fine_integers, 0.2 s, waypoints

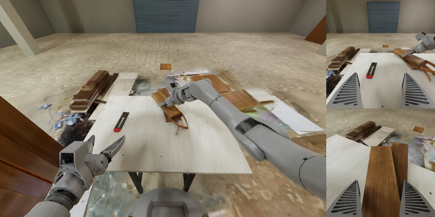R 740 14 74, 61 35 -71, 50 -87 0, 111. L 346 257 203, 93 -1 -36, -1 -100 0, 119. Base. Camera 54 24 629, 75 1 -67, 0 -100 -1
73982,1386,7386,-26378,-6993,-10937,11147,34598,25744,20285,25894,-121,17740,11899,0,0,0

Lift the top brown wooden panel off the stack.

74056,1393,7527,-26373,-7025,-10990,10965,34627,25744,20268,25899,-122,17734,11899,0,0,-2
